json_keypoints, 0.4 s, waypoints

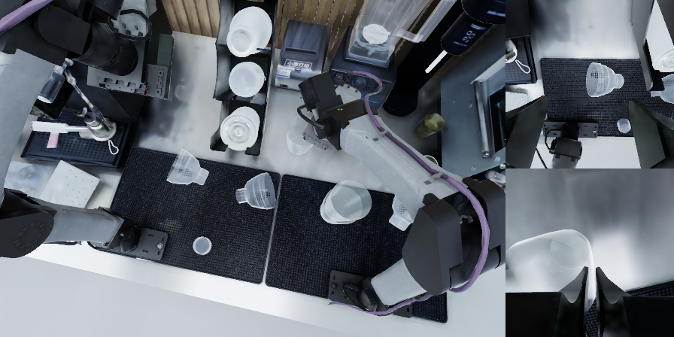R 353 -117 83, 48 -11 -87, -31 -95 -6, 7. L 277 249 300, 45 -1 -89, 0 -100 1, 87. Camera 17 -15 740, 31 7 -95, 21 -98 0
{"right": {"points": [295.4, -104.8, 187.4, 357.6, -104.5, 83.8, 349.1, -130.5, 82.3]}, "left": {"points": [222.3, 249.6, 407.1, 276.9, 195.3, 300.7, 276.6, 302.3, 299.8]}}

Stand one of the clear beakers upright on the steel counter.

{"right": {"points": [296.1, -104.3, 186.4, 363.2, -90.1, 84.0, 345.8, -143.4, 80.6]}, "left": {"points": [222.2, 249.6, 407.2, 276.9, 195.3, 300.7, 276.6, 302.3, 299.8]}}
